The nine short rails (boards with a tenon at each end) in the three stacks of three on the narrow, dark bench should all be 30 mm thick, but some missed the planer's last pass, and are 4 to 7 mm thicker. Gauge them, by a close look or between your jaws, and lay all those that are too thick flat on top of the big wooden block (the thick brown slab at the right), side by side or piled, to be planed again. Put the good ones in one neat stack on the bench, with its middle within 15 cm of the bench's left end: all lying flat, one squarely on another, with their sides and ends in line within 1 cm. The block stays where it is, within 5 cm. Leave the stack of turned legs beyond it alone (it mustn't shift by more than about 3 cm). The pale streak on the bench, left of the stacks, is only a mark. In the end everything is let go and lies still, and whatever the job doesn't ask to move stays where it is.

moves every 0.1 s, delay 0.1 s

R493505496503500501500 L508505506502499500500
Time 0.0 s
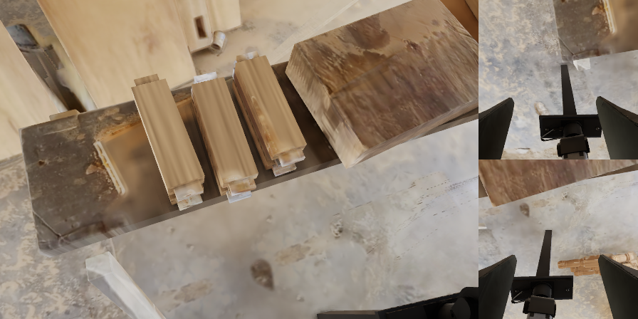C568 R602594311495587549598496518087 L422597280488589544598505517087

R485511492505499502500 L515509512504498500500
R467520481512498504500 L533517523509496500500
R454523472518499506500 L546521530513493500500
R447528463521500508500 L556525532515490499500
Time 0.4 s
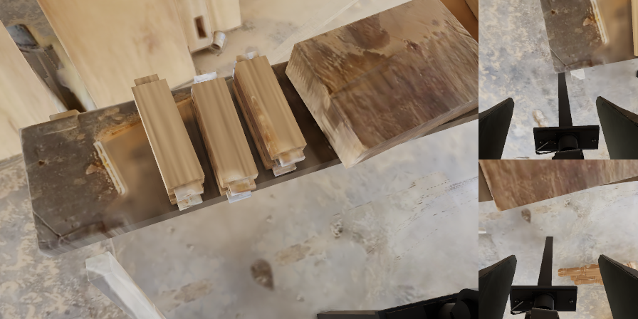C568 R592604308490582557597496524087 L432604289489585551599504514087

R447532463521502509500 L556529533515486499500
R449537466520505509500 L554531534514484499500
R452539469520507509500 L551532535514483499500
R456538472521510509500 L549532537515482499500
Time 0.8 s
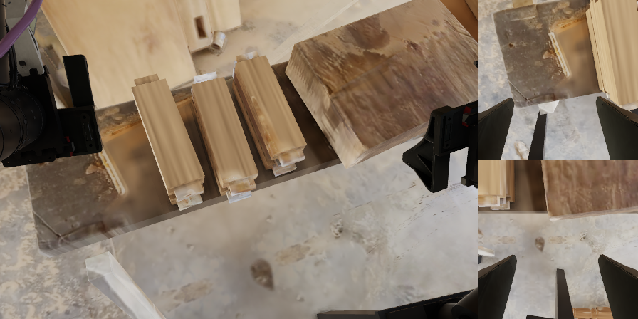C568 R572616297476566571594497534087 L451615301488577563598501518087

R459536475522512510500 L547537539514482499500
R461533479524513511500 L545540538512483500500
R461532481525513511500 L542539536512484501500
R461531481526512511500 L530531527509486502500
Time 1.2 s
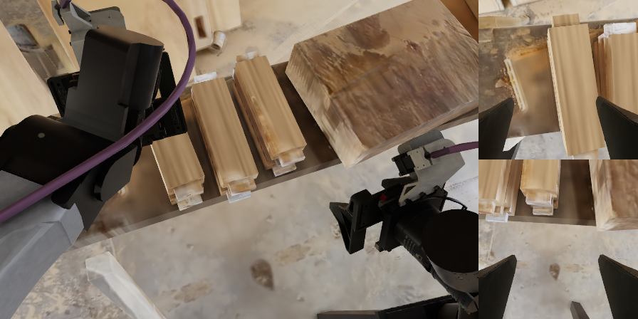C568 R550631285466546582592500538087 L472628315483566573596495527087

R462534480526511509500 L518524519506488502500
R465534481526509507500 L504510511505490502500
R467531481525508506500 L499501506505493501500
R481526486521508498500 L498495503504495501500
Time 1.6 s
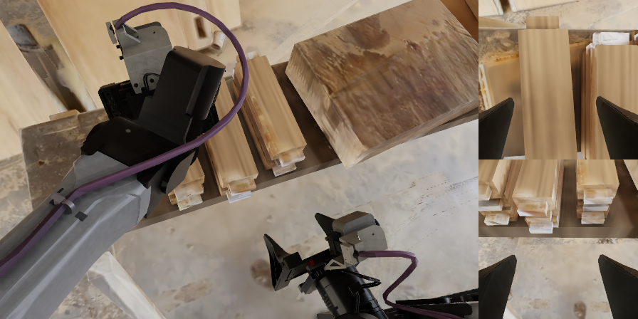C568 R528645276462518591593509537087 L479637320476563574594496534087

R494524491518507490500 L499496502503497501500
R504511498512506489500 L500497501502498500500
R510508501508505486500 L501497501
R508500501505503491500 L501498501
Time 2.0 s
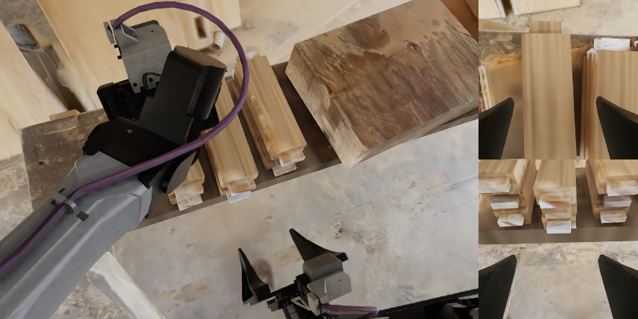C568 R523652274466504594594504534087 L478636321474561575593495536087

R504499500503502496500 L501498501
R503500499502501497500 L500498501
R502501499
hold
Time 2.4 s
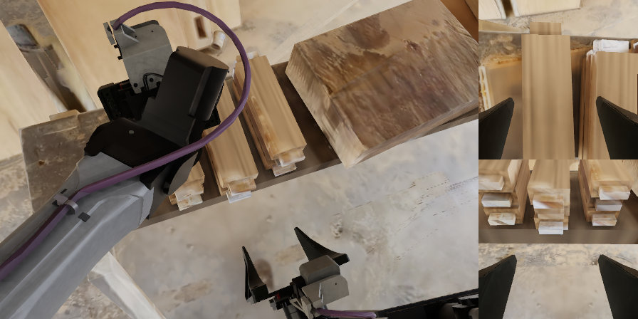C568 R524652274468503595595498532087 L478636321473561575593495537087

hold
hold
hold
hold
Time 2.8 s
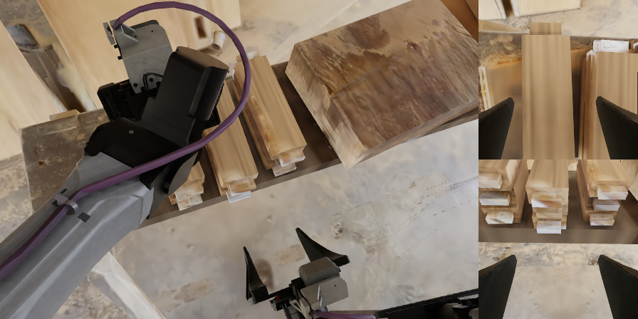C568 R525652274468503595595497532087 L478636321473561575593495537087

hold
R501490501498500504500 L505492501
R502481502497500507500 L510485501501501499500
R508461517493499514500 L523468503503502498500
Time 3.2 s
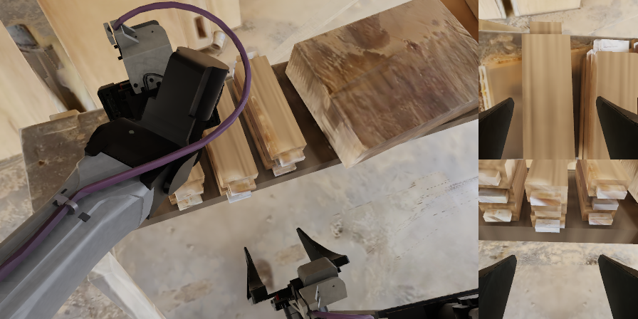C568 R526652274469503595595494532087 L479635320473561574593496537087

R514447530489499518500 L533452507505502496500
R522448547485498516500 L540451510506502496500
R523455554483495515500 L540460510505502496500
R522467558482492510500 L535486509501501499500
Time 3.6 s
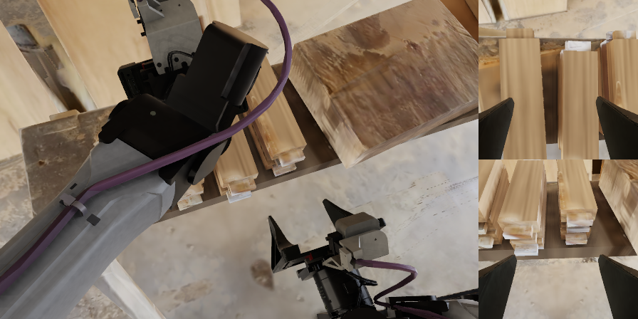C568 R535639286473510596596501527087 L489623321478559578594492533087

R517472558482488506500 L531505508499501500500
R512473558482485503500 L522529508497500502500
R510471558484482501500 L516543507495500503500
R511473558486480498500 L509540506496499503500
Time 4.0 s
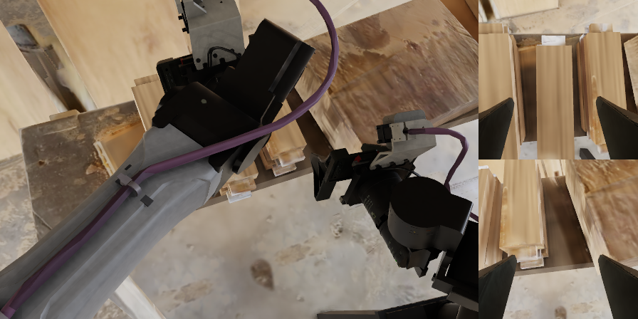C568 R551635308478532592597504522087 L500626324480560577595492531087

R512476559487479496500 L503538501495499504500
R514480560486479494500 L500525499496499503500
R516479562487480493500 L499514499498499502500
R517477563490481494500 L499507499
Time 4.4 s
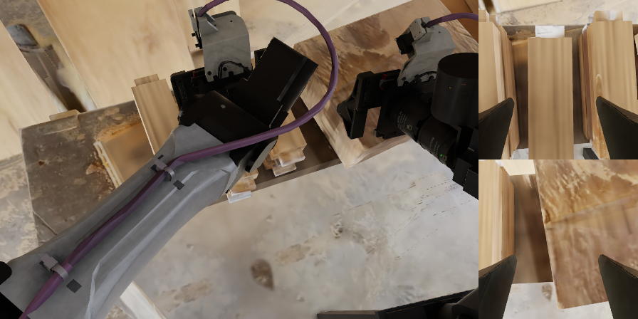C568 R564632332475557579596501529087 L501635325478562575595495531087

R519478564492483494500 L499506499
R514482551494486495500 L499507498
R509486539497488497500 L499507498
R501485522501491500500 L500507498
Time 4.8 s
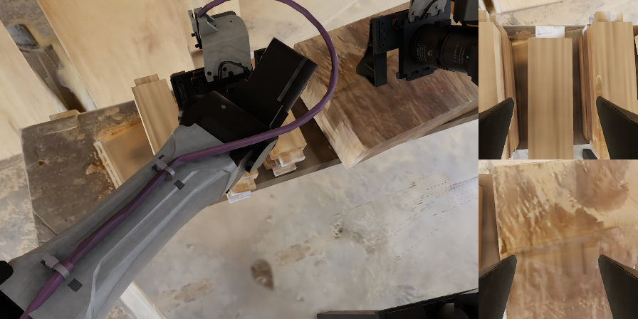C568 R572632348473570566592498539087 L501635325478562575595496532087

R499484513503494502500 L500505499
R498483506503496503500 L500503500
R499484506503497503500
R500484506503498503500
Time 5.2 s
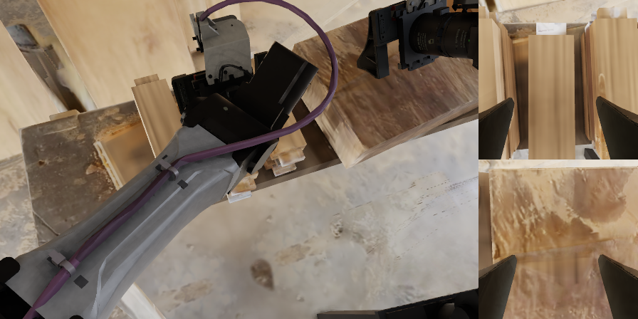C568 R572631350471570565590498543087 L501636324477563575595497532087

R500485506503498503500
R500488505502499502500
R499493502
R499497501
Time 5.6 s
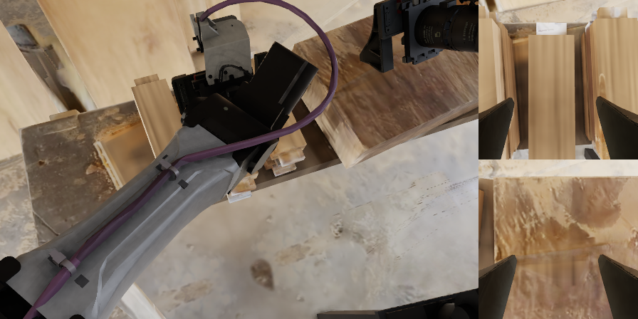C568 R572628352469568566590498544087 L501636324477563575595497532087

hold
hold
hold
L500513500497500502486
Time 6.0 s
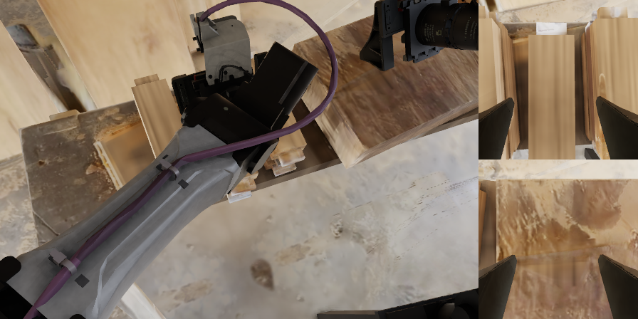C568 R572628352468568566590499544087 L501637324477563574595497532087

L500527500494500504486
L500534500493500505492
L500531500494500504500
L500520499496500503500
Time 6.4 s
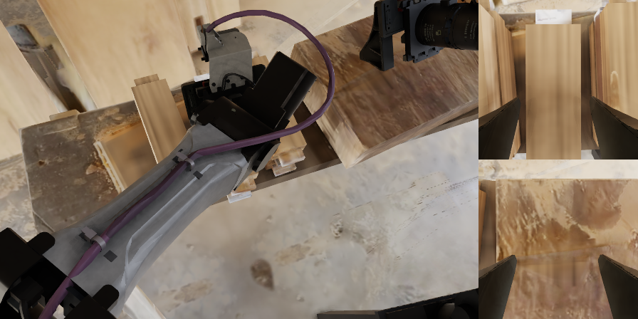C568 R572628352468568566590499544087 L501646324474566570595504532073

L499513499497500502500
L500506500
L500502500
hold
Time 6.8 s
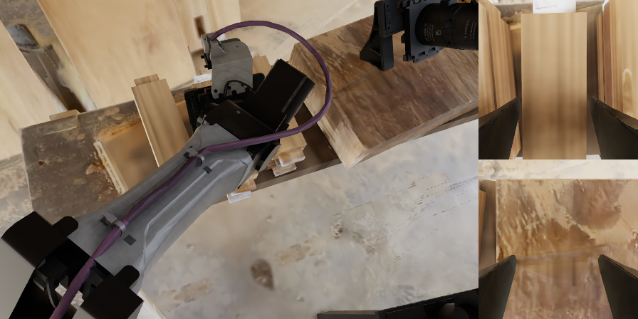C568 R572628352468568566590499544087 L501650324472568568595506532073

hold
hold
hold
L500498500500500500473
L501498501500500499473
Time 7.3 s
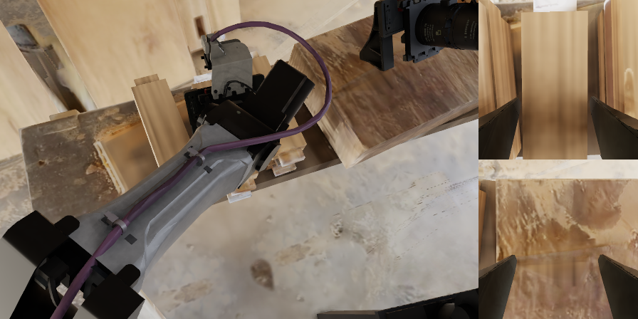C568 R572628352468568566590499544087 L501650324472568568595507532061

L501498501501500499485
L501498501501500499486
L501498501500500499485
hold
L500488501502500498490
L500477501503500498490
L499459500506500496490
L497441501509500494490
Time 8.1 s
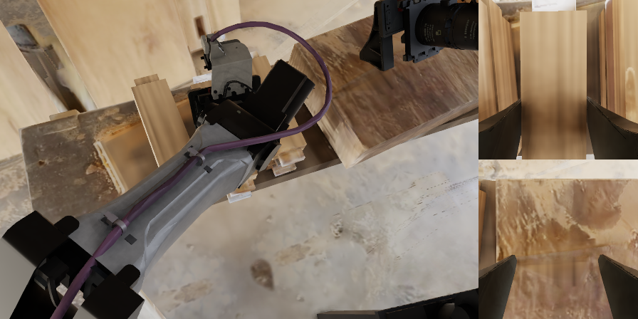C568 R572628352468568566590499544087 L500650323472568567595508532061

R491500496 L497431503512500492490
R483500493 L497425505514500491490
R464501485501501502500 L492429504514500492490
R445501477501501503500 L487436502512501494490
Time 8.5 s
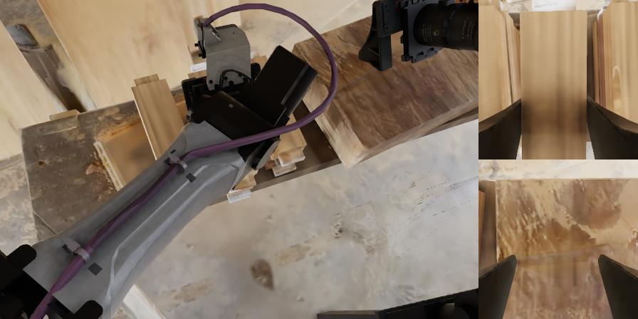C568 R568628351469567567590498544087 L500637322475565572595501532061

R433504469500502503500 L478447499511500496490
R434507464499504503500 L469457497510500498490
R436506466500506503500 L457469493509499499490
R438508467500508503500 L451480490508500501490
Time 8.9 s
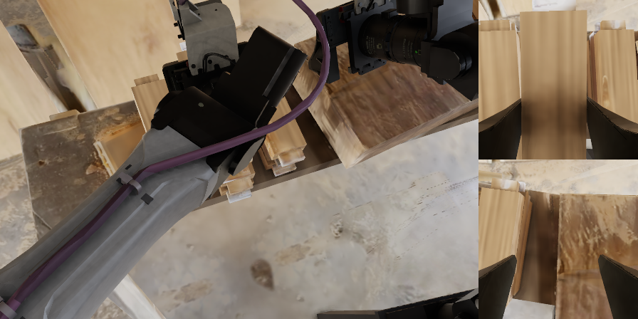C568 R546627344464565567588500547087 L495627322477560576595495532061

R437510469499508502500 L437486486508500503490
R436511472500508502500 L426487483509501504490
R434506474501508503500 L418486480510501505490
R434501474502509504500 L417485480510501506490
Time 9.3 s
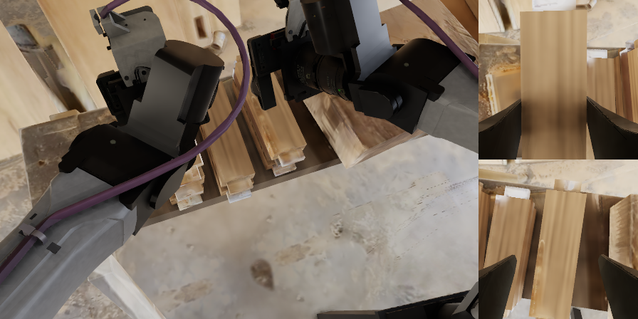C568 R522630333465565567589501546087 L474626319474553580593493535061

R434500475502508504500 L422488479509503507490
R434502475502508504500 L426491480509504507490
R437505476502508503500 L442507483504506506490
R439505476502507503500 L457522487500507505490
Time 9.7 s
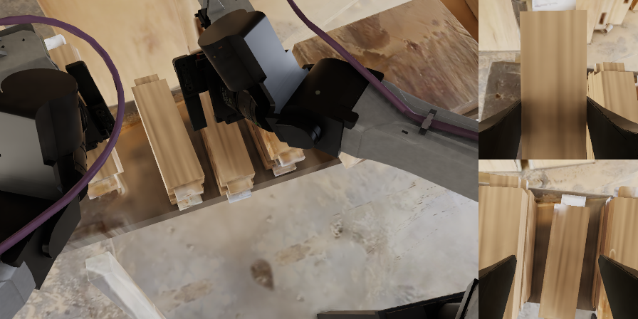C568 R496632323465564569590503543087 L442625313466543584591493541061

R453505482502507502500 L477545493493508503490
R467505488502506502500 L489560496489508501490
R484502495502505502500 L497554499489507500490
R494500498501504501500 L500543499491506500490
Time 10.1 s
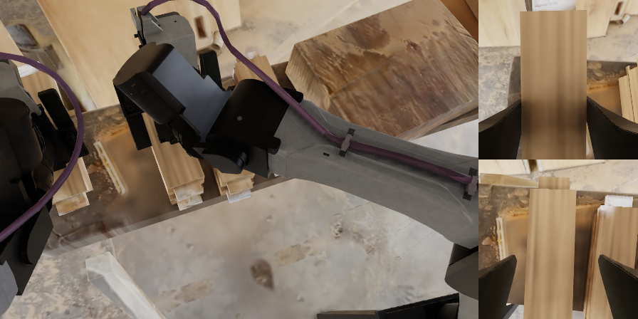C568 R483634319467563570592503540087 L435640311468550580592498538061

R498499498501503501500 L500518501497504500490
R497499497 L499502502501503500490
R498501497 L498496501
R498501497 L498496501502502501490
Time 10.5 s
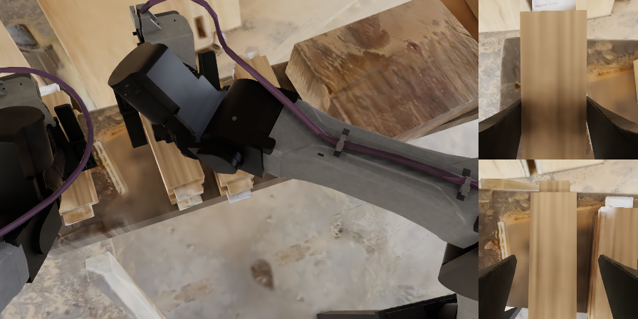C568 R482633319468562571593504538087 L436649311471556577593500536061

R498502496 L498496501502502501490
R498502497 L498496501
R499502498 L498497500
R500503500 L499497500
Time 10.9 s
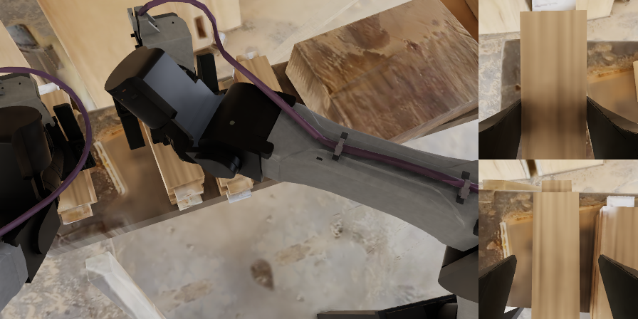C568 R481633318468562572593504537087 L435648311471555578594500535061

R501503500 L500497500
R500503500 L500496500
R501503500 L500496500
R501503500 L500496500
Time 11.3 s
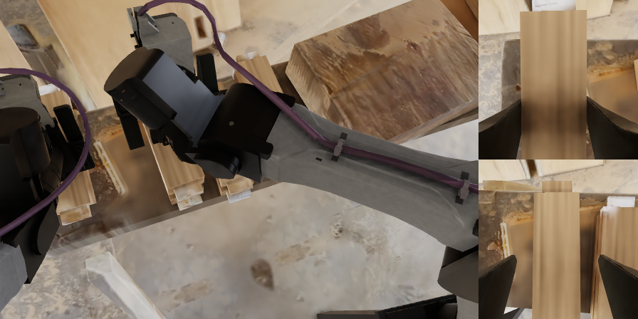C568 R481633318468561572593504537087 L435649311472555578594500534061

R501502500 L500496500
R501502500 L500498500
R501502500
R501502500
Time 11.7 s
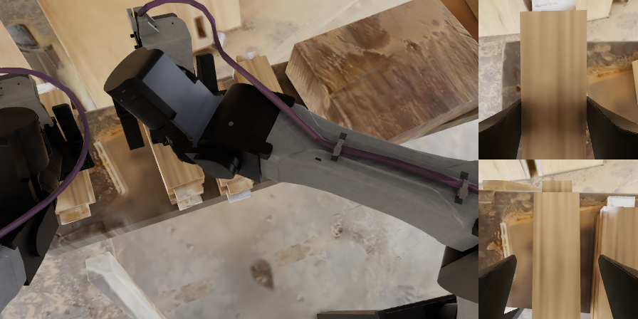C568 R481634318468562572593504537087 L435648311472555579594500534061

R501502500
R501502500
R501502500
R501502500
R501502500
R501502500
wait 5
R499513500499500497500 L500515499496500500490
R499526500498500495500 L500530497491500499490
R499533500497500493500 L500542495487500499490
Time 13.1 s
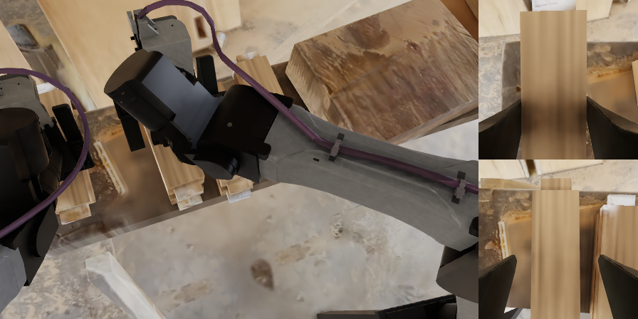C568 R482636318469563572593503537087 L435648311472555579594500534061

R499530500498500494500 L500547493485500499490
R500519500499500496500 L500541492487500499490
R500510500499500498500 L500535492489500499490
R500503500 L500528493491500499490
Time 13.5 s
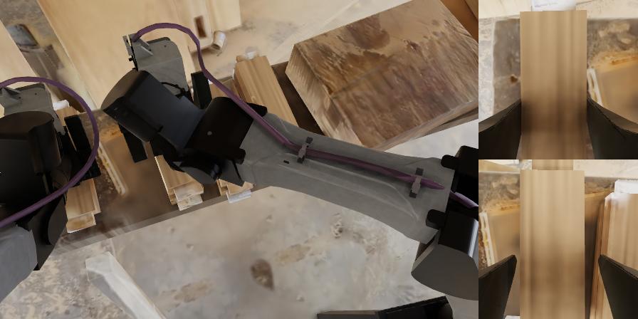C568 R482646318474567570593498537087 L435660309472565571594504533061

L500523494492500499490
L500517495494500500490
L500513496496500500490
L500511497496500500490
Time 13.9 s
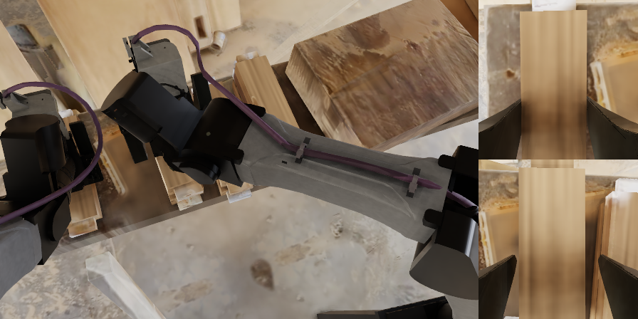C568 R482646318474567570593498537087 L435663309472567569594505533061

L500511497496500500490
R499499500500500500460 L500510497496500500522
R499499500500500500460 L500510497496500500522
R499499500500500500476 L500508498497500500517
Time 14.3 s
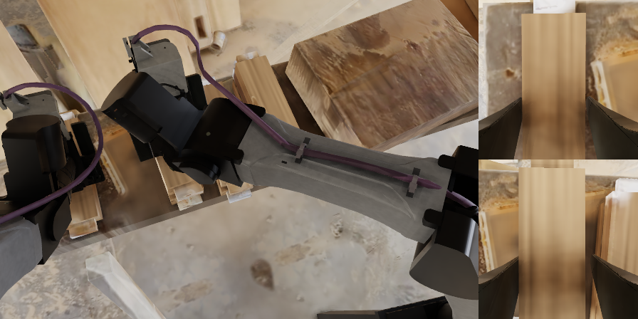C568 R482646318474567569593498537061 L435664308472568568594505533081

R500499500500500500486 L500507498
R500499500500500500486 L500504499
R500499500500500500486
R502488501501500501490 L500490502503499500500
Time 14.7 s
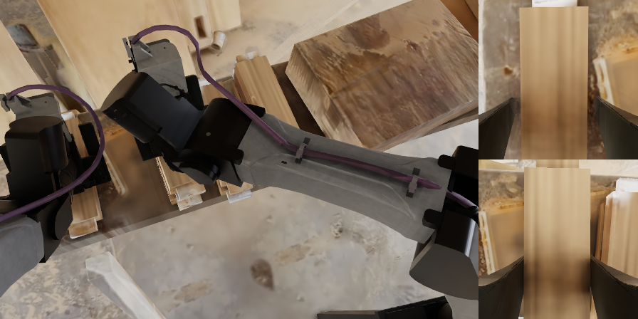C568 R482646318474567569593498537061 L435666308472569567594506533082

R504478502502500503490 L499480504506499500500
R520460508503499505490 L499456507511500501500
R535443514504499507490 L499433510517500501500
R555434522506498507490 L510426515517500501500
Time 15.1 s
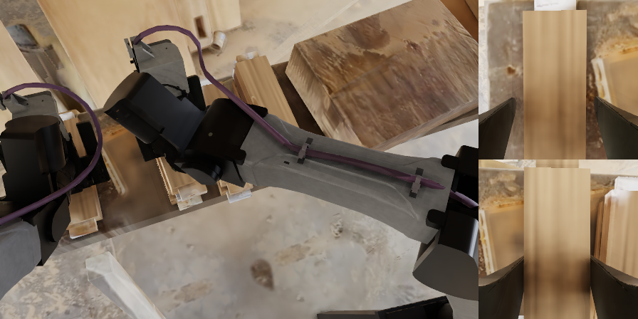C568 R486646318474569568592497538061 L435659308472565571594504533082

R565426532508499510490 L521431519514500500500
R572431534508498509490 L545451523509499499500
R574442531508497507490 L563465525507499498500
R573457528507495504490 L572475528505497497500
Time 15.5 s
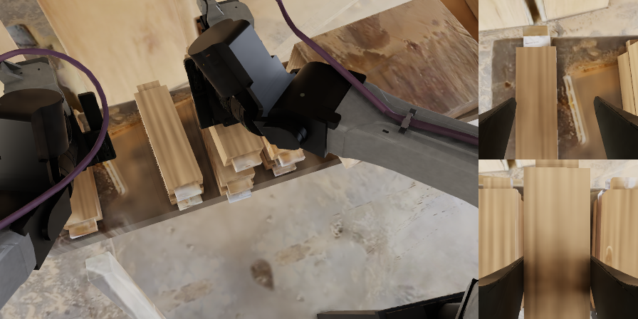C568 R506634328473565571593500536061 L445643313474559577595502531082

R572466526506494502490 L571485527503495497500
R572471526505493502490 L570486527503493497500
R571470526506493502490 L571485527504493496500
R570471526507492503490 L572483528505493496500
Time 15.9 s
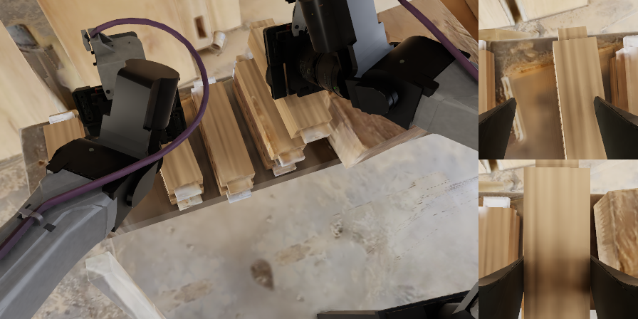C568 R536631341475565571594498534061 L474640322476560576596502529082

R568472525508491502490 L572483528505493496500
R567474524508490502490 L573484528505494496500
R566475524508490501490 L574484528505494495500
R564475525508490501490 L573486527505495495500
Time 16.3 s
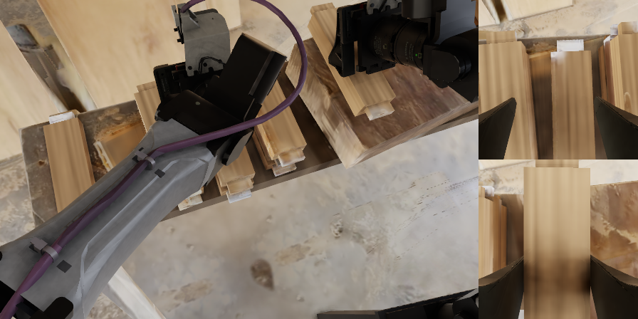C568 R560631350476566572594497534061 L496638330475561575595502530082

R563475525509490501490 L572489527504495495500
R562476527509489500490 L555496520503496496500
R561477532509489500490 L540502515503496497500
R559479535509489500490 L520501508503496498500
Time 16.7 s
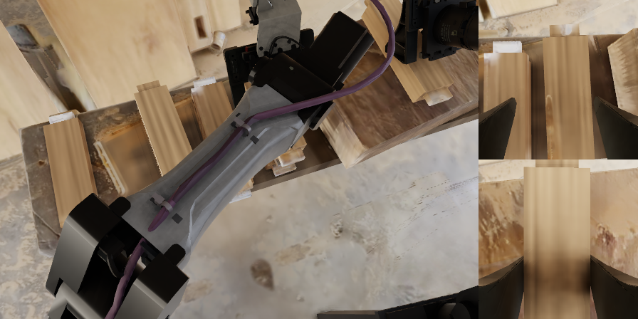C568 R586631358476566572594496535061 L518637337475562574595500532082

R557480535509489500490 L511497505504497498500
R541480528509490500490 L505495501503498499500
R527480523509490500490 L505494500503499499500
R509477514508491500490 L505495500
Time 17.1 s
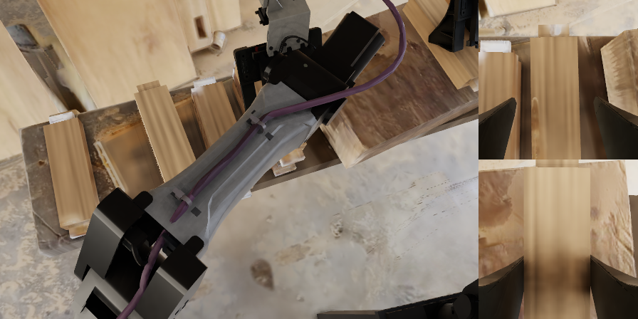C568 R609634367475567570593495537061 L520638338474561574594499534082

R497474510509492501490 L505496499
R493472508509494501490 L505496499
R494472507509495501490 L504497500
R495472507509496501490 L502497501
